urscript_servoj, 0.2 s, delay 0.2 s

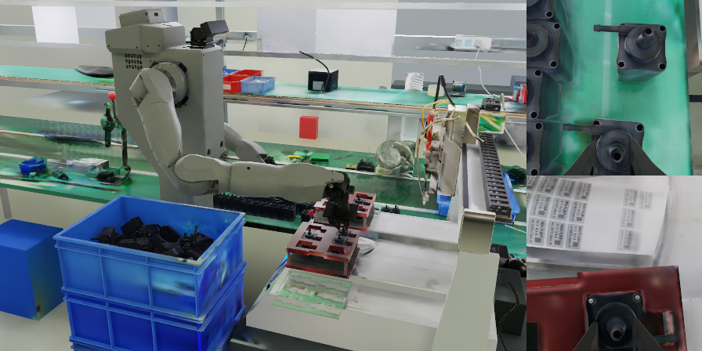R joints -51 -40 53 67 -2 -17 75, 702 -222 292, 3 49 -87, 100 -6 1, 23. L joints -37 41 -3 -113 51 32 -22, 339 367 92, 56 1 -83, 3 -100 1, 22. Camera 972 -1714 1017, -33 88 -34, 94 35 0
servoj([-0.8863, -0.7035, 0.9309, 1.1755, -0.0385, -0.2966, 1.3104]) # right
rq_move(191) # right
servoj([-0.6496, 0.7227, -0.0609, -1.9691, 0.8856, 0.5507, -0.3801]) # left
rq_move(192) # left

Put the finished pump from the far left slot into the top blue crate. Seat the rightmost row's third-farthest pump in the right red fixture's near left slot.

servoj([-0.8846, -0.6995, 0.9270, 1.1685, -0.0418, -0.2918, 1.3076]) # right
rq_move(255) # right
servoj([-0.6458, 0.7168, -0.0688, -1.9657, 0.8798, 0.5478, -0.3825]) # left
rq_move(255) # left
